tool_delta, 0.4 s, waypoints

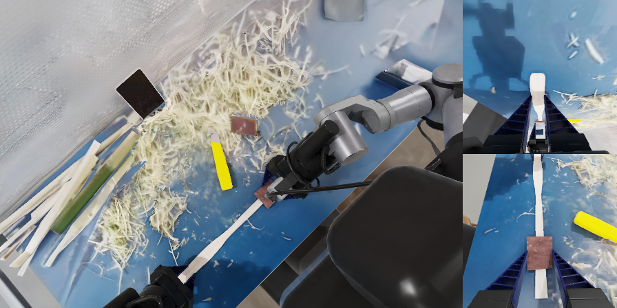R 96 964 66, -46 78 -43, -69 -1 72, 51. L -121 966 -143, 28 93 26, -68 0 73, 26. Camera 979, -1 98 17, 100 1 0

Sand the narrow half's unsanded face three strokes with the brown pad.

R477500486500498501459 L500500500500500500474
